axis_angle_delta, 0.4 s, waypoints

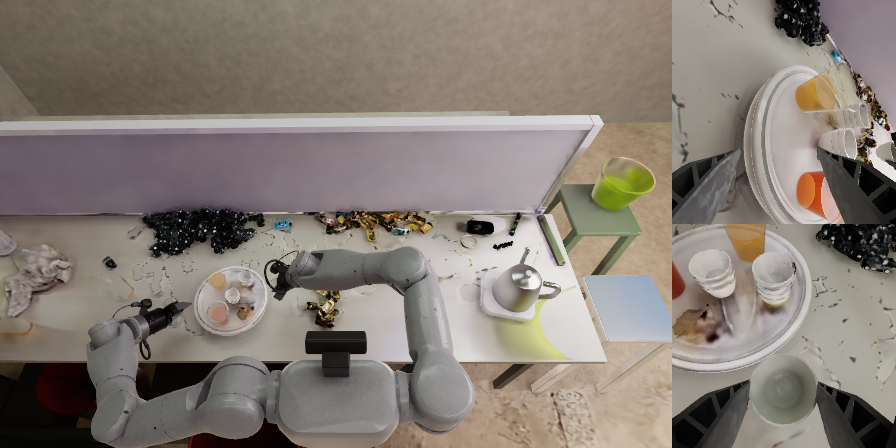R 432 208 121, 25 50 -83, 92 -39 4, 43. L 345 507 106, 61 -48 -63, 18 -69 70, 58. Camera -171 -14 1333, 57 2 -82, 1 -100 -2

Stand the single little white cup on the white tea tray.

right position: -7.0 9.7 1.4; rotation: 0.34 0.30 0.89 6.4; gripper: 3.6
left position: 0.0 0.0 0.0; gripper: 5.8
